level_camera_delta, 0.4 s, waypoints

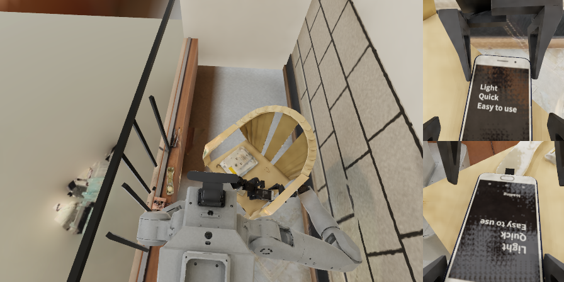R 390 1424 448, -88 47 3, 4 1 100, 77. L 320 1387 462, 79 61 -5, -7 0 -100, 89. Camera 1523, 0 86 52, 100 0 0

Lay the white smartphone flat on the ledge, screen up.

R500500500500500500487 L510537494500499500501
